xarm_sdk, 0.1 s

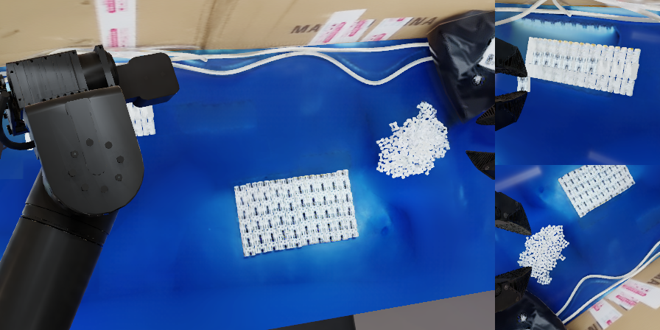R 266 -285 141, 18 29 -94, 86 -51 0, 44. L 330 273 63, -4 17 -98, -98 -20 1, 19. Camera 184 179 851, 11 -20 -97, -14 -97 19
right.set_servo_cartesian([266.1, -285.2, 141.1, 179.7, -20.2, 59.2])
right.set_gripper_position(393)
left.set_servo_cartesian([329.9, 272.6, 63.4, 179.6, 10.0, -78.8])
left.set_gripper_position(170)

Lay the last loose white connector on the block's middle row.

right.set_servo_cartesian([266.4, -285.0, 141.3, 179.6, -20.2, 59.2])
right.set_gripper_position(404)
left.set_servo_cartesian([353.7, 293.2, 56.3, 180.2, 9.9, -82.6])
left.set_gripper_position(110)
